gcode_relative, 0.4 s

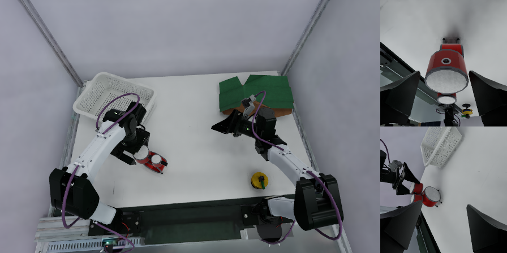R 332 -133 178, 59 77 -26, 34 -53 -78, 82. L 252 202 138, 4 16 -99, 88 -47 -4, 91. Camera -85 13 959, 48 -3 -88, -6 -100 0

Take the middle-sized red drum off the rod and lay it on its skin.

T1 G91 G1 X-29.0 Y20.2 Z26.6 A6.7 B-8.1 C11.4 S90.9
T2 G91 G1 X0.5 Y0.0 Z-0.4 A0.0 B0.0 C0.0 S91.0
